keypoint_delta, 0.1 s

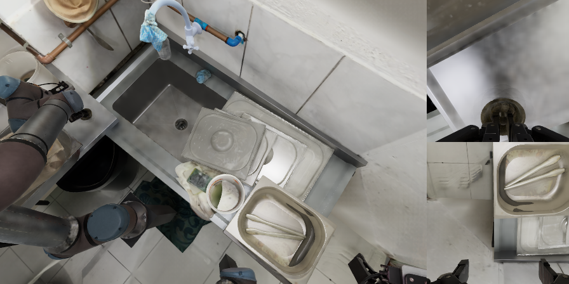R 374 569 -135, 31 87 38, -79 1 61, 88. L -586 915 413, 28 95 13, -42 0 91, 11. Camera 998, 0 96 29, 100 0 0

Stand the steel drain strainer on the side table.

L501513501504500489494500510
